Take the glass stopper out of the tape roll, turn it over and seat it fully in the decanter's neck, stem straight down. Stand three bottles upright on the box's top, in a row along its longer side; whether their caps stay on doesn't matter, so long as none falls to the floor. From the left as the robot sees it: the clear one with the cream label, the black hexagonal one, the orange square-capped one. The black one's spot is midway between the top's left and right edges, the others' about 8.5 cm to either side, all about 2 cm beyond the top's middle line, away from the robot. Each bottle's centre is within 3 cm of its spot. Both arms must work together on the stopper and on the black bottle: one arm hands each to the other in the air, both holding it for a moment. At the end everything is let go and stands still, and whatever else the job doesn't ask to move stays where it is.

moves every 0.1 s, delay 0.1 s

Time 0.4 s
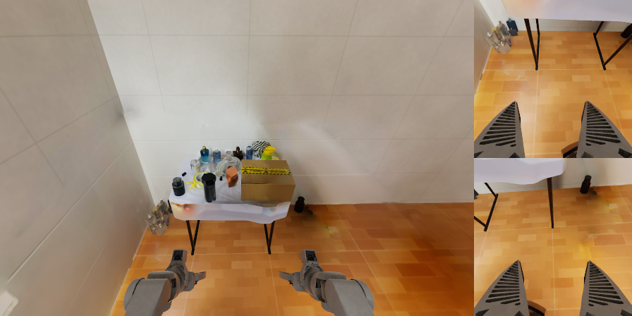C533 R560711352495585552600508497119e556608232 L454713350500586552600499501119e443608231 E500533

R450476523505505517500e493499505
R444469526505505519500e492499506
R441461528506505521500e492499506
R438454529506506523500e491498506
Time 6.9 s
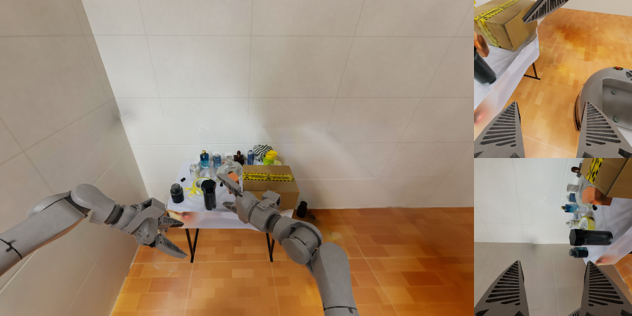C534 R482629382435518574515598489119e534612239 L449665353561576520530501405119e381572256 E500533

B521505500
B522505500
B522505500
B522505500
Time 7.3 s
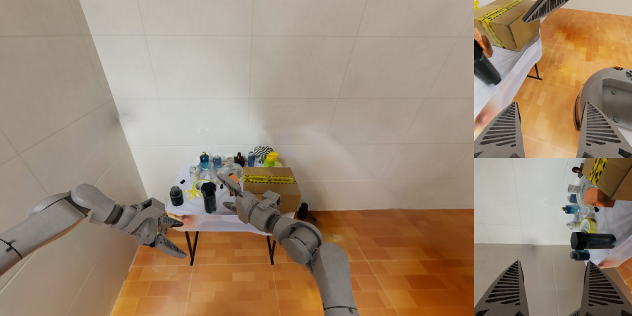C534 R482622386435518573515598489119e536605244 L450658357561576521531501405119e383565260 E500533

B522505500
B522505500
B521504500
B521504500
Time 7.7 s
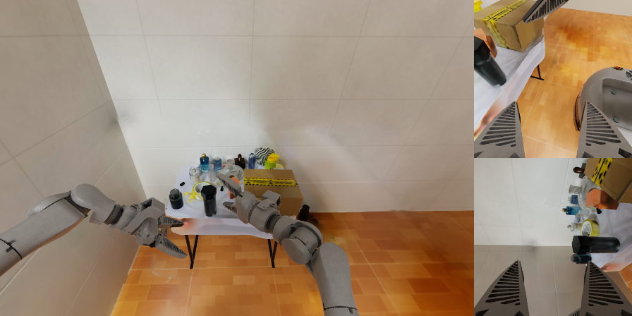C534 R484623384435518574515598489119e537605241 L451658355561576520530501405119e383565258 E500533

B521504500
B521505500
B522505500
B522505500
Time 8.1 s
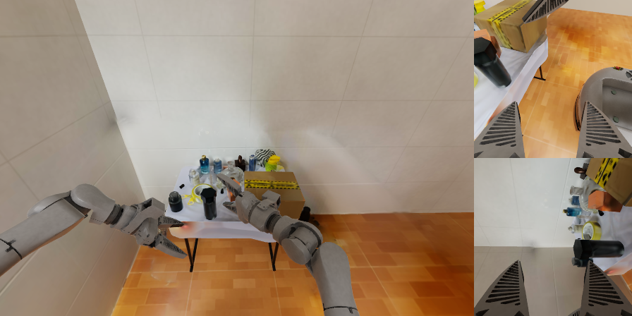C533 R482621383434518573515598489119e537603241 L450656353561576522532501405119e384563256 E500533

B522505500
B522505500
B522504500
B522504500
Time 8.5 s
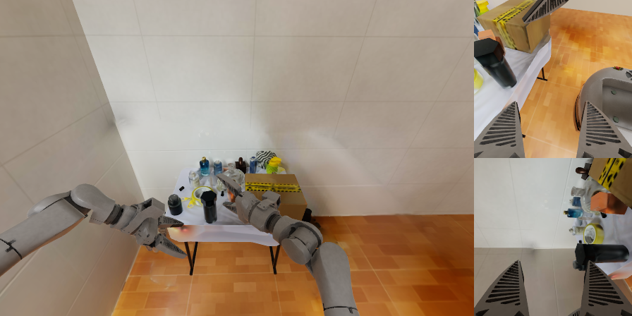C533 R486623387435518574515598489119e540605244 L454658358561576521531501405119e386566261 E500533

B521504500
B521505500
B521505500
B521505500
